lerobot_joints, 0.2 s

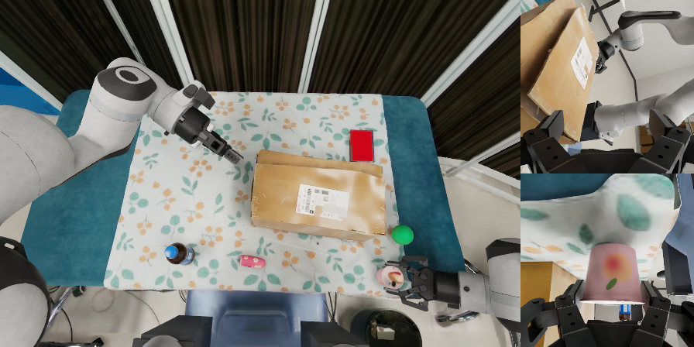R joints -42 18 -12 -147 43 109 -36, 249 -377 55, 14 83 -54, -99 17 0, 58. L joints 17 23 -18 -106 -51 81 19, 486 47 295, -49 -82 -30, -44 -7 90, 85. Camera 244 -14 848, 36 2 -93, 4 -100 0
{"right_j1.pos": -42.0, "right_j2.pos": 18.2, "right_j3.pos": -12.2, "right_j4.pos": -147.0, "right_j5.pos": 42.9, "right_j6.pos": 109.2, "right_j7.pos": -36.1, "right_grip.pos": 68, "left_j1.pos": 17.2, "left_j2.pos": 22.8, "left_j3.pos": -17.6, "left_j4.pos": -106.1, "left_j5.pos": -50.8, "left_j6.pos": 81.1, "left_j7.pos": 19.2, "left_grip.pos": 100}

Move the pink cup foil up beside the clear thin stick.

{"right_j1.pos": -39.2, "right_j2.pos": 11.9, "right_j3.pos": -10.3, "right_j4.pos": -153.8, "right_j5.pos": 46.3, "right_j6.pos": 111.5, "right_j7.pos": -34.6, "right_grip.pos": 21, "left_j1.pos": 17.2, "left_j2.pos": 22.8, "left_j3.pos": -17.6, "left_j4.pos": -106.1, "left_j5.pos": -50.8, "left_j6.pos": 81.1, "left_j7.pos": 19.2, "left_grip.pos": 100}
